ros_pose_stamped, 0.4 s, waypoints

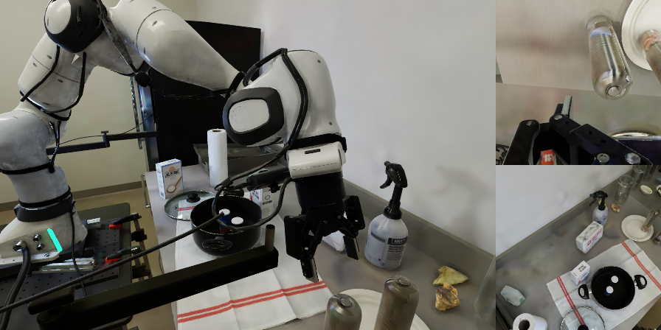R 514 -566 260, 5 -35 -94, 99 11 1, 89. Camera 258 -797 564, 38 85 -36, 91 -41 0
pose: {position: {x: 0.5139, y: -0.5664, z: 0.2604}, orientation: {x: 0.659, y: 0.731, z: -0.114, w: 0.135}}
gripper: {position: 0.0894}

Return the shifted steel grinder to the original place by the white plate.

pose: {position: {x: 0.5193, y: -0.5669, z: 0.2475}, orientation: {x: 0.659, y: 0.731, z: -0.120, w: 0.132}}
